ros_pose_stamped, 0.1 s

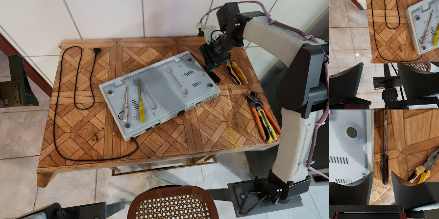R 493 -240 50, 32 15 -94, 47 -88 2, 44. L 278 359 229, 49 -1 -87, 1 -100 1, 86. Camera 46 58 589, 44 -12 -89, -13 -99 7
right_pose: {position: {x: 0.4931, y: -0.2397, z: 0.0499}, orientation: {x: -0.954, y: -0.242, z: -0.174, w: 0.033}}
right_gripper: {position: 0.0441}
left_pose: {position: {x: 0.2780, y: 0.3590, z: 0.2291}, orientation: {x: 0.968, y: 0.004, z: 0.251, w: 0.004}}
left_gripper: {position: 0.0858}

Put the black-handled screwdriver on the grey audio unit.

right_pose: {position: {x: 0.4909, y: -0.2410, z: 0.0281}, orientation: {x: -0.954, y: -0.246, z: -0.166, w: 0.036}}
right_gripper: {position: 0.0447}
left_pose: {position: {x: 0.2781, y: 0.3590, z: 0.2294}, orientation: {x: 0.968, y: 0.004, z: 0.251, w: 0.004}}
left_gripper: {position: 0.0870}
